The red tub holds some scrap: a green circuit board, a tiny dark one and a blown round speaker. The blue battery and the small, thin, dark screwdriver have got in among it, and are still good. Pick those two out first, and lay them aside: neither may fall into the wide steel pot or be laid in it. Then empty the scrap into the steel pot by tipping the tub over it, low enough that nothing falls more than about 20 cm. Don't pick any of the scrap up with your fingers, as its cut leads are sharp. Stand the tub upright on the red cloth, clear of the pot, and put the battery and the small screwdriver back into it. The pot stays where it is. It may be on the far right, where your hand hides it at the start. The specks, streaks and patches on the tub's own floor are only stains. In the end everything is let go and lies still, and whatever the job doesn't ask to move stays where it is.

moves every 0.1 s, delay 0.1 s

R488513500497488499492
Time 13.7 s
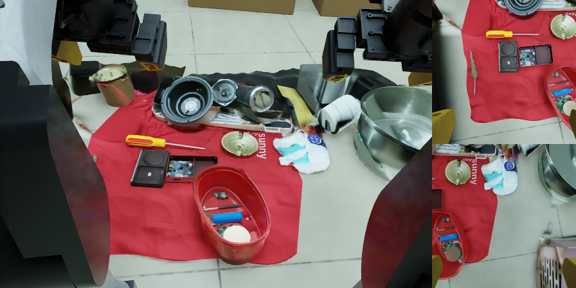C540 R554558354505587550600498493094 L464557357502587549600502493094

R476525500495477498492
R462538500493463497486
R453540502494453497489
R449541501495448497484
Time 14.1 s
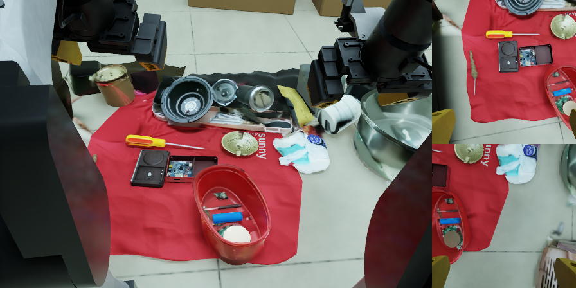C540 R546569353496592540599498515079 L464557357502587549600502493094

R449542502495446497489
R449546502493445497485
R449549503492445498489
R449549502493445498484
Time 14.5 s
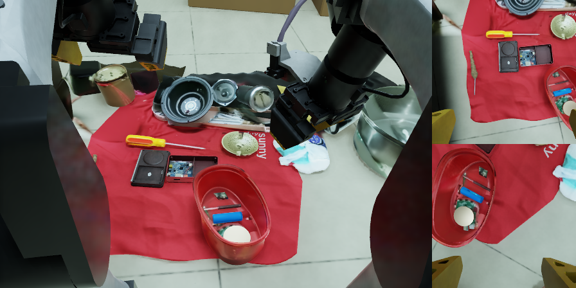C540 R530585352481596522576500565059 L464557357502587549600502493094

R450548502493446499489
R450547500493446499484
R451548501492446500489
R456544500493451500487
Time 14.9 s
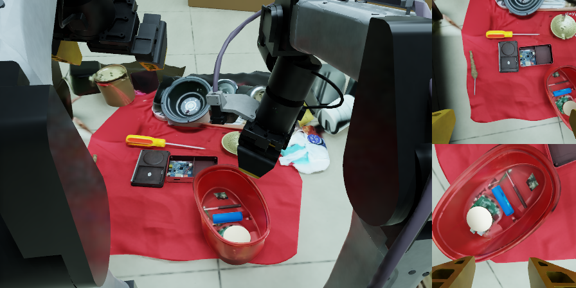C540 R514602351478597497530510595038 L464557357502587549600502493094

R460538503495455501491
R474518507500470503500
R485504511504483503500
R493495512505492503500
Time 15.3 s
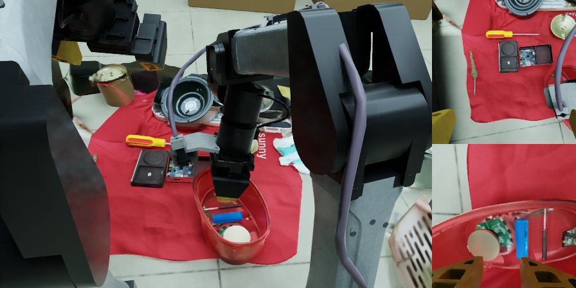C540 R504615348484596477491521597028 L464557357502587549600502493094

R495494512505496503500
R496495511504497502500
R496496509504498502500
R496497508503499501500
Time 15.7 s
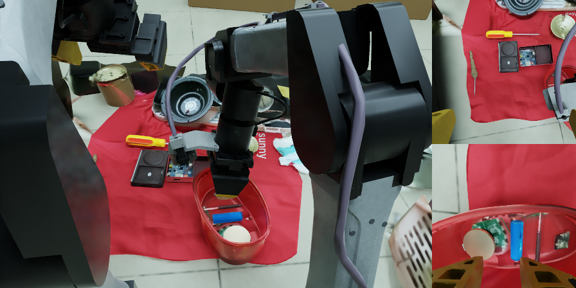C540 R503614349483596479486519597028 L464557357502587549600502493094

R498499504
R499500503
hold
hold
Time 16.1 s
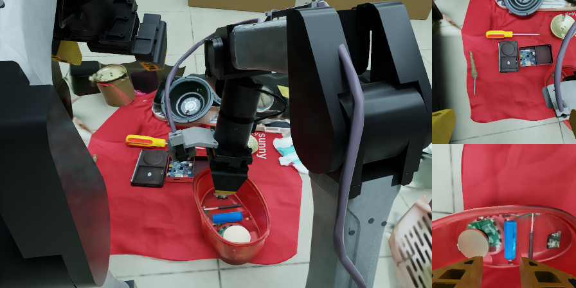C540 R503614351483597481485517597028 L464557357502587549600502493094

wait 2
R499513497500499498500
R499527494501498496500
R500542489498499496500
R504550484495500496500
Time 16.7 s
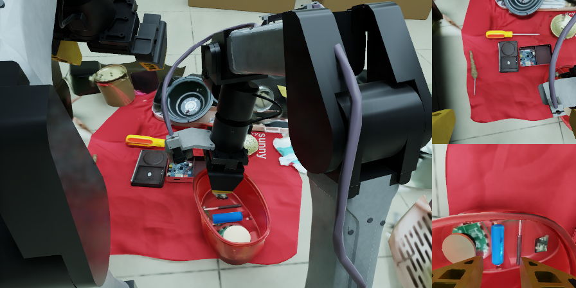C540 R501618353482597486483511598028 L464557357502587549600502493094

R506543486494501496500
R506533485494501497500
R505525487496501498500
R505523488496501498500
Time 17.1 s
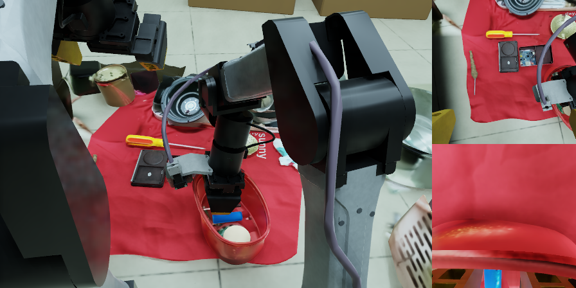C540 R501630352484597484483513598027 L464557357502587549600502493094

R505517488496501498500
R504512488496501498500
R505511488496501498500
R505511488496501498500
R504511488496501498500
R504511488496501498500
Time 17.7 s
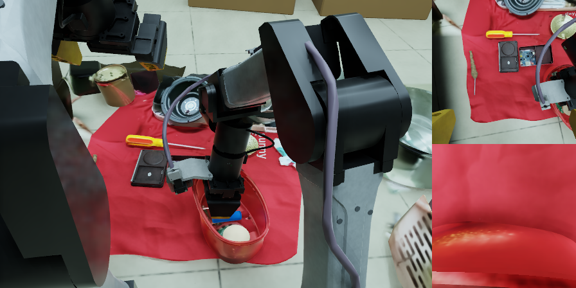C540 R501632352484597484483513598027 L464557357502587549600502493094

R504510489496501498500
R504509491497501498500
R503504495
R501499498
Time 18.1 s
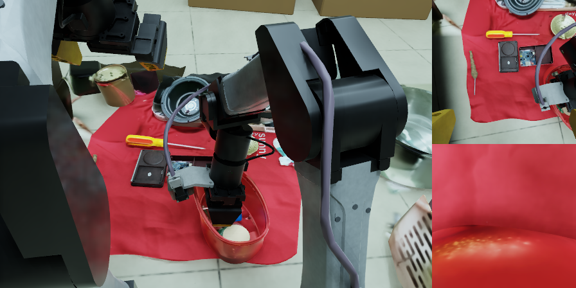C540 R502635350485597482483516597027 L464557357502587549600502493094

R501499498
R501499498
R501499498
R501499498
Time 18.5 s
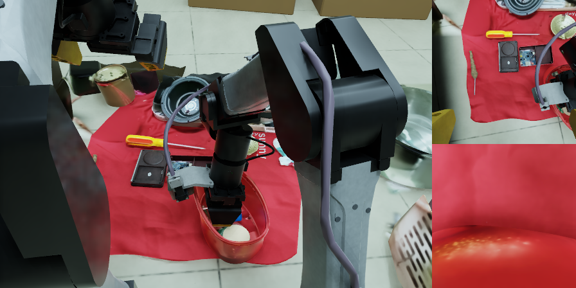C540 R502635350485597482484516597027 L464557357502587549600502493094

R501499498
hold
R501499499500500500473
R501500499500500500473
R500499501500500500484
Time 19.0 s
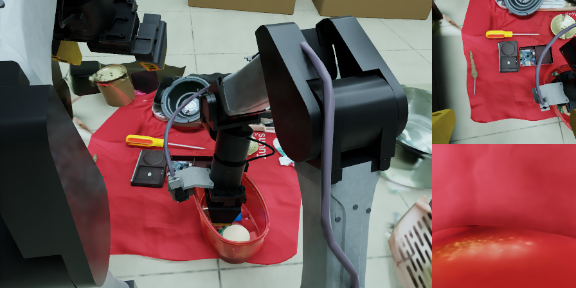C540 R502635349486597481484516597017 L464557357502587549600502493094

R500499501500500500484
R500499501501500500484
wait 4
R498483503
R497466506
R495445509
R491429519507500504490
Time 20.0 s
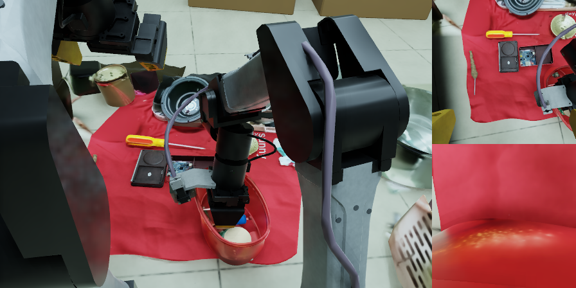C540 R504631346489596475485523596017 L464557357502587549600502493094

R494425519509503504490
R498429517509505504490
R520450510509520502490
R541468506510534501490
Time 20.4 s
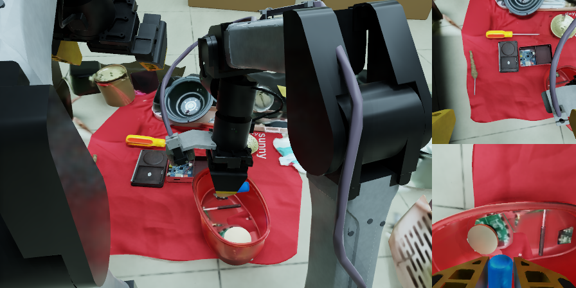C540 R504611348488597479488520597017 L464557357502587549600502493094

R559483503509547499490
R563493502507552498490
R563498502506554497490
R563499502506555497490
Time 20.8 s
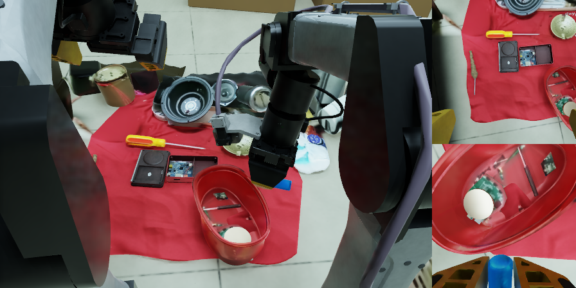C540 R523606348484599494534511594017 L464557357502587549600502493094

R564501502507555497490
R564502502507554497490
R554514501506546498490
R543525502505538499490
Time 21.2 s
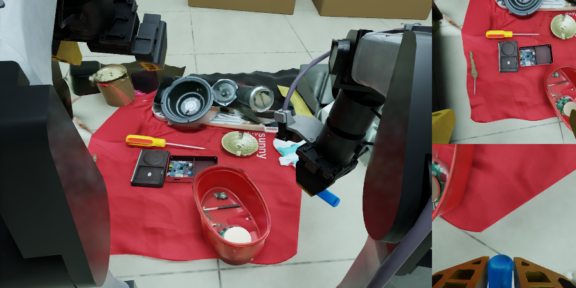C540 R545609348490599509580502560017 L464557357502587549600502493094

R525541500503524500490
R513551500501514501490
R504549499499507502490
R502543498497504502490
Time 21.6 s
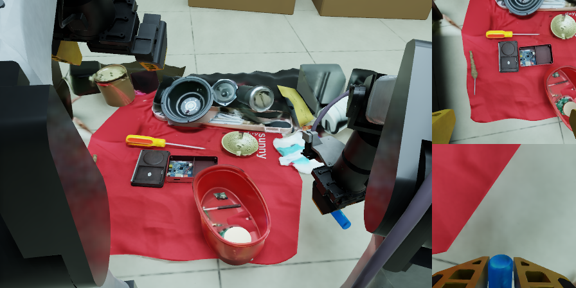C540 R553624349495599516592498538017 L464557357502587549600502493094

R502530500499502501490
R503522503
R502513503
R502506503
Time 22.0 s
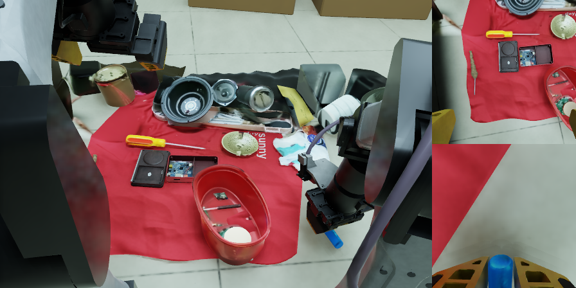C540 R553634348495599515593499537017 L464557357502587549600502493094

R503502504
R503501505
R503501505
R503501505
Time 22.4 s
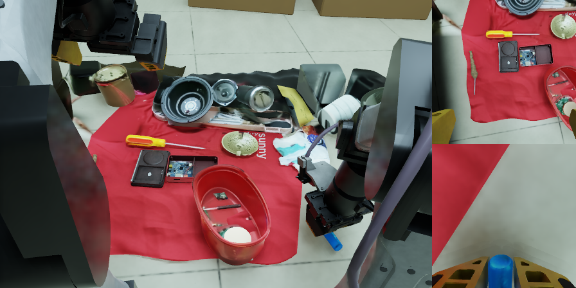C540 R553635347495599514593499537017 L464557357502587549600502493094

R502500504501501501522
R502499504501501501522
R501498505501501501517
R500498505
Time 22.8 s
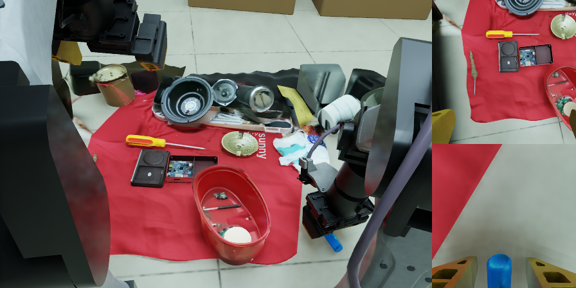C540 R553636347495599514593500536037 L464557357502587549600502493094

R500497505
R500497505
R500497504
R500498503
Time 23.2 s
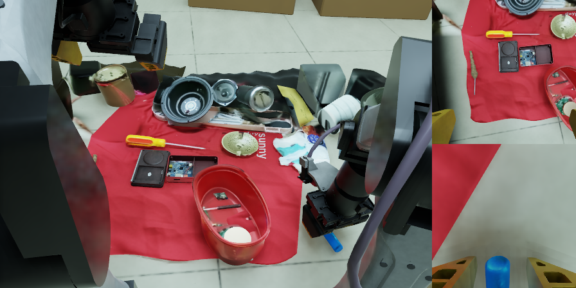C540 R553636348495599514594500535038 L464557357502587549600502493094

hold
hold
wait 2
R501483502
R501466505
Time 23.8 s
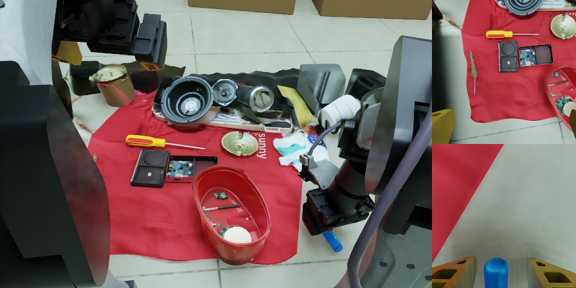C540 R553635349494599514594500535038 L464557357502587549600502493094

R499447508502498499500
R497434509505496498500
R480435511508484498500
R464443513509473498500
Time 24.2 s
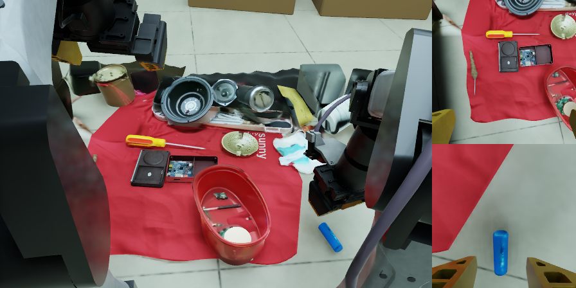C540 R553619350493599512593502536038 L464557357502587549600502493094

R445466509508459498492
R436483506509451498492
R432496504508447497491
R432501505508446497494
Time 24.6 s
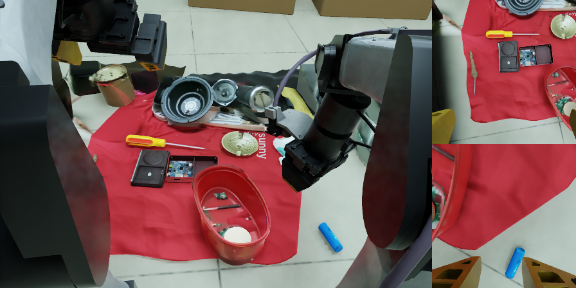C540 R536609353489598515572497569029 L464557357502587549600502493094

R433505507509445498492
R433509507507445497495
R439508508506449497494
R445506508507453498500
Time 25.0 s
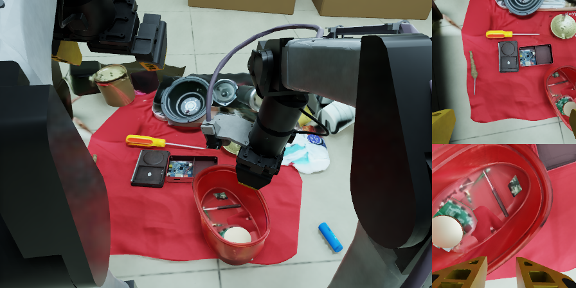C540 R514611356482597514525490596020 L464557357502587549600502493094

R466502506506468499500
R483500502504480499500
R493499500502489499500
R495499500502493500500
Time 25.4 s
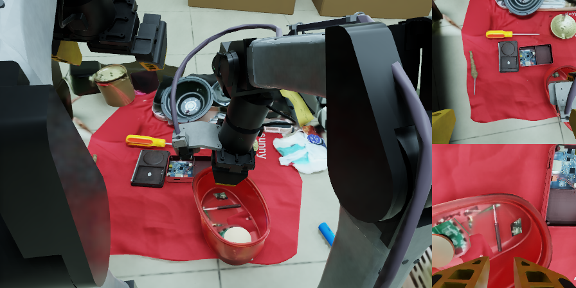C540 R504613358479597512495486599018 L464557357502587549600502493094

R496500499501495500500
R496500498501495500500
R496500498500496500500
R497500499
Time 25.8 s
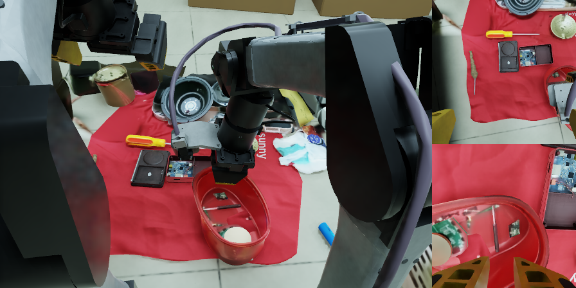C540 R503612358478597512492485599018 L464557357502587549600502493094

hold
hold
hold
hold
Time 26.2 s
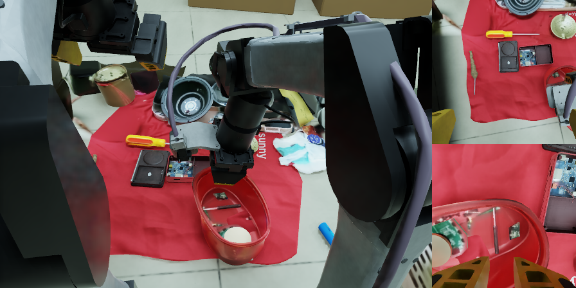C540 R502612358478597512490485598018 L464557357502587549600502493094

hold
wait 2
R500514499
R500529498
R501544495
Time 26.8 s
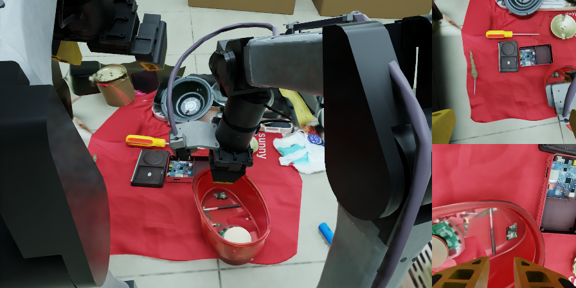C540 R502613359477596515490483598018 L464557357502587549600502493094

R504555487495500498500
R505548487495500498500
R505539488496500498500
R504529490
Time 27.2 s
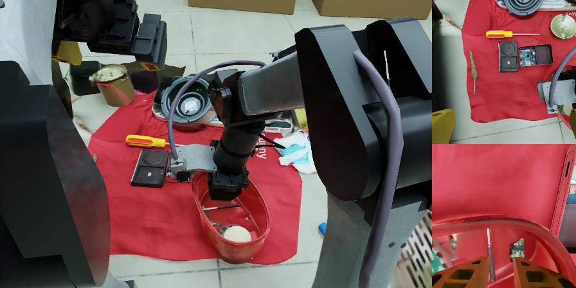C540 R501627359477596514490483598018 L464557357502587549600502493094

R504524491
R504521490
R504520490
R504517490
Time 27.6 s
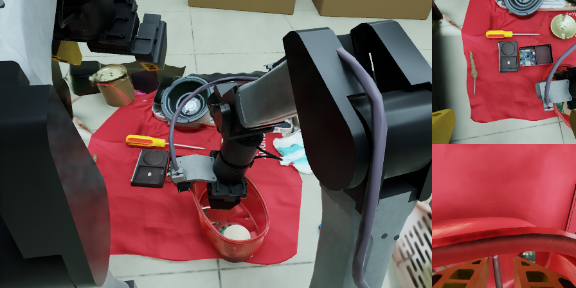C540 R501632359477596514490483598018 L464557357502587549600502493094

R504513490
R504510491
R504509491
R504509491
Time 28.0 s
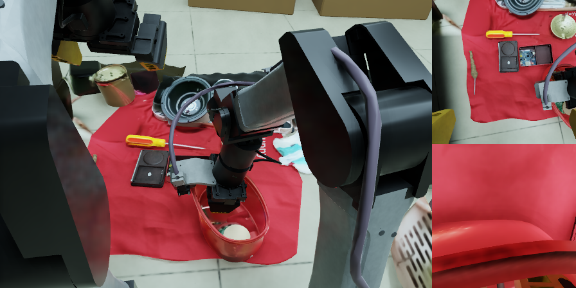C540 R501634359477596514489484598018 L464557357502587549600502493094

R504507493
R503503496
R502502498
R502502498
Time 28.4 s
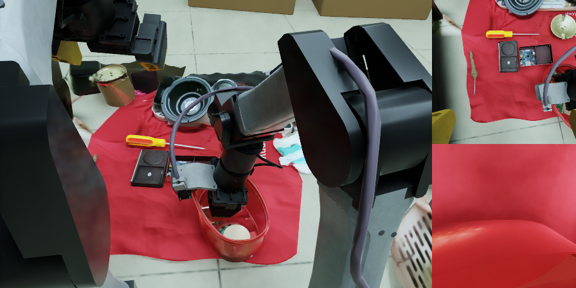C540 R502635358478597512489485598018 L464557357502587549600502493094

R502502498
R502502498
R502502498
R502502498
R502502498
R502502498
R502502498
R502502498
R502502498499500499483
R502502498499500499483
R502501499500500499495
R502501500500500499495
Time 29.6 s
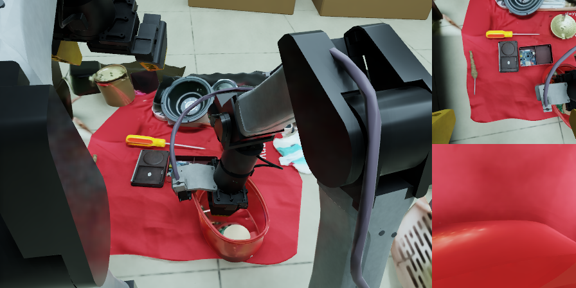C540 R502635357477597512489485598006 L464557357502587549600502493094

R502501500500500499495
R501493501
R500485503
R499469505
R497453510
R493433519507500503496
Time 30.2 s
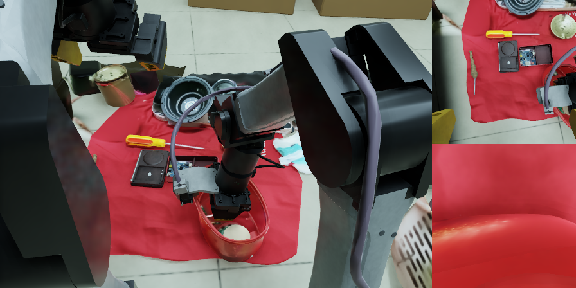C540 R504634353481598505489493599006 L464557357502587549600502493094

R491420523511500505496
R492422518511500505496
R495430512510500505496
R495450510508500504496
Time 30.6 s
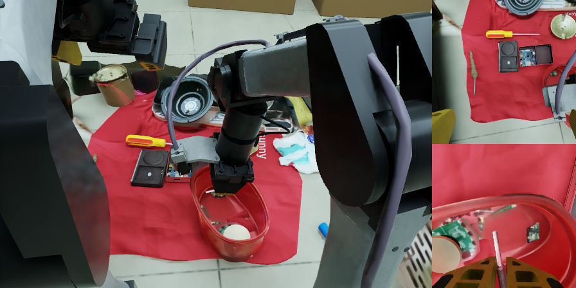C540 R503617355481598506489492599006 L464557357502587549600502493094

R495465510508500504496
R495475510507500504496
R496478508506500503496
R496477508506500503496
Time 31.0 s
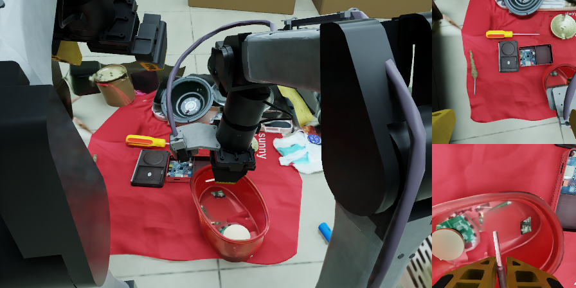C540 R503612356481598507489491599006 L464557357502587549600502493094

R496477508506500503496
R496480508506500503496
R497487505504500503496
R498495501
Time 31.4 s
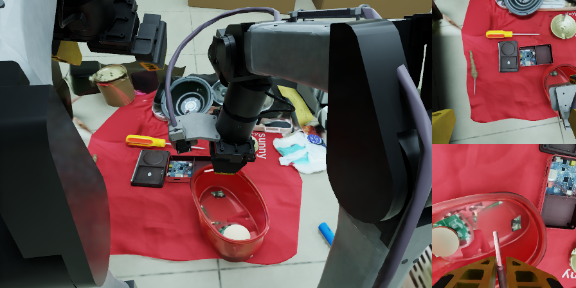C540 R503607358479597512489486598006 L464557357502587549600502493094

hold
hold
hold
hold
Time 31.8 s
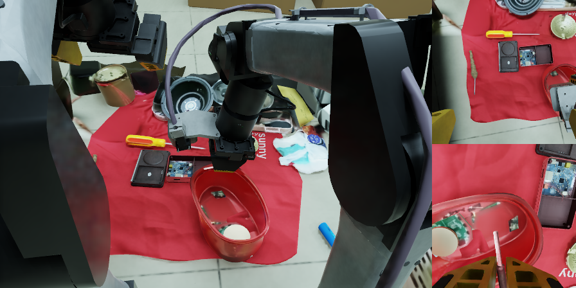C540 R502607358478597512489485598006 L464557357502587549600502493094

hold
hold
hold
hold
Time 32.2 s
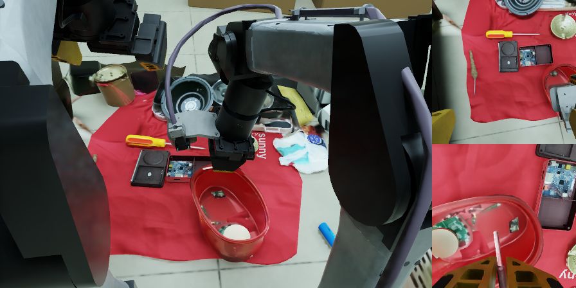C540 R502607358478597512489485598006 L464557357502587549600502493094

R518501504499512500496
R535501508497523501496
R555502511495536502496
R565505511493544502496
R569508510492549503496
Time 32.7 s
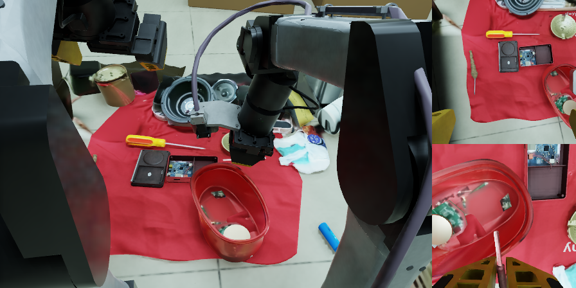C540 R514605362479596517512485598006 L464557357502587549600502493094

R569508510491550503496
R569509511491551504496
R569509515491551504496
R564521515491548503496
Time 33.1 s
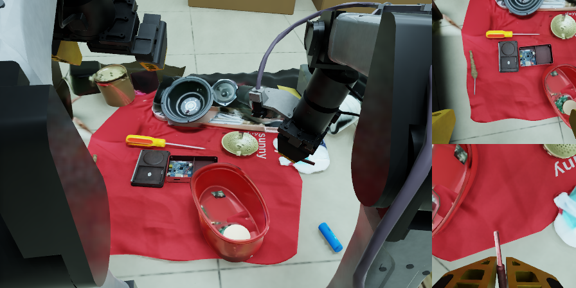C540 R537605366485597520559493580006 L464557357502587549600502493094

R559532513491544503496
R540553509493532501496
R526566507495522500496
R511570495493513501496
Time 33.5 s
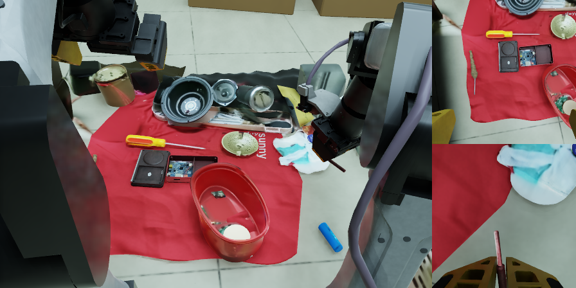C540 R554613372490597524586496551006 L464557357502587549600502493094

R505569486490508501496
R504554487492506500496
R504543489493505500496
R504532489494504500496
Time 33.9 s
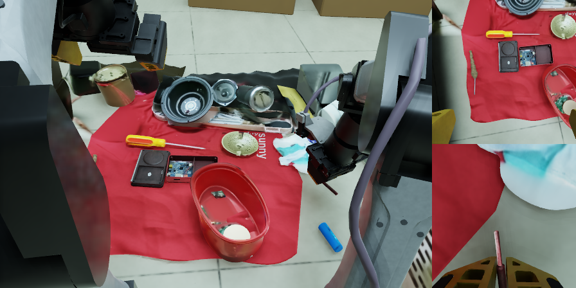C540 R555628373490597522588498547006 L464557357502587549600502493094

R504525489494504500496
R504520489494504500496
R504519490494504499496
R504519490495504499496
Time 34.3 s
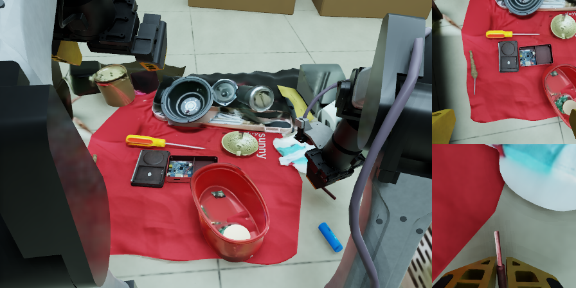C540 R555631372490597522589498546006 L464557357502587549600502493094

R504519490495504499496
R503516490495503500522
R503509494497502500522
R502503498499501499514
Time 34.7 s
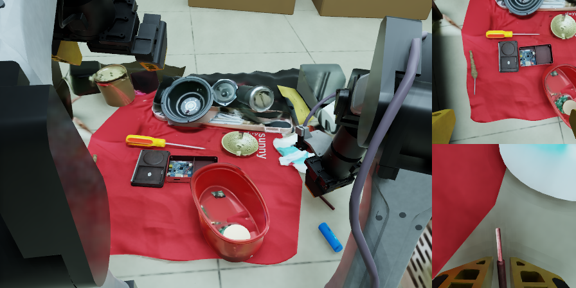C540 R555635370491598518590500544018 L464557357502587549600502493094

hold
hold
hold
hold
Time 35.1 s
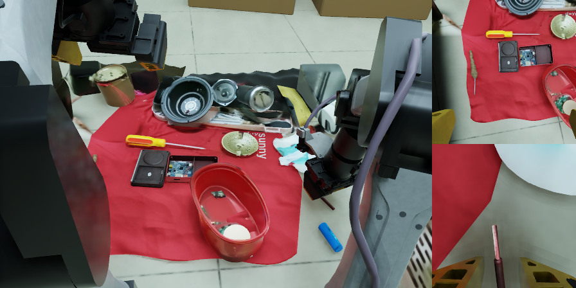C540 R556635370492598517590500543026 L464557357502587549600502493094

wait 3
R499483504
R500467507
R500444508503500501500
R500426513508501500500
R486422504517504502500
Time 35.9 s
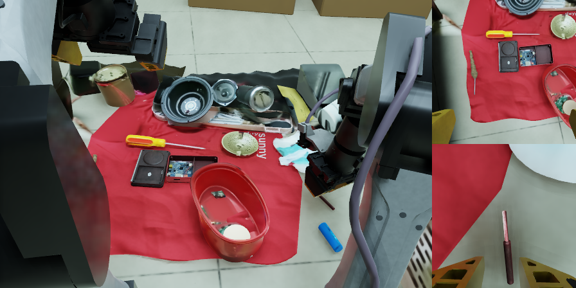C540 R555629367490599511590504543026 L464557357502587549600502493094

R473427496523507505500
R454451475526510511506
R442474464527512516506
R437492456525513519506
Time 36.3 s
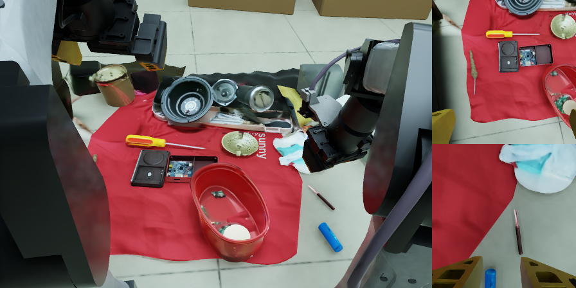C540 R548610364490593536593496537030 L464557357502587549600502493094

R437497458524514521500
R445498464521513520500
R453499468518514519500
R474499481510512514500
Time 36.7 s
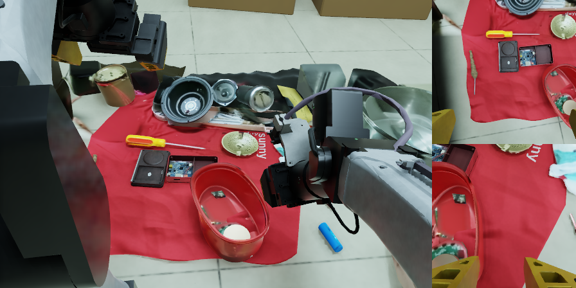C540 R527610351480575563596502529034 L464557357502587549600502493094

R493498492504511509500
R503496501501508504500
R502498501501504502500
R501498501
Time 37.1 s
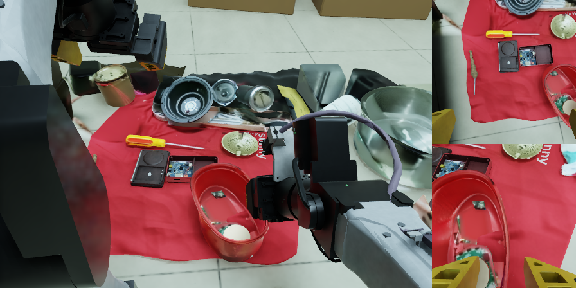C540 R523610347479569569597509521034 L464557357502587549600502493094

R501498500
R500498500
R500498500
R500498500
